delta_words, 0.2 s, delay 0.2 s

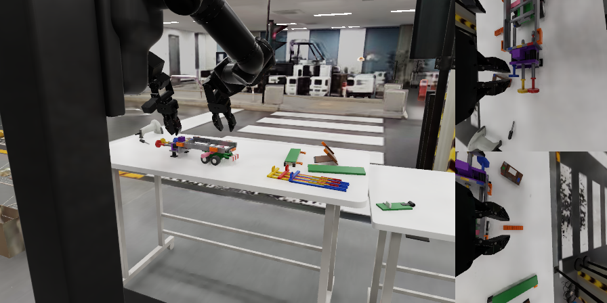R -7 291 1423, 21 86 46, 90 0 -43, 40. L -242 317 1463, 16 94 30, -88 0 48, 20. Camera 412, 0 27 96, 100 0 0

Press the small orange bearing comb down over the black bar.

R right 3 down 60 away 13 cw 1 open 1 L right 0 close 1
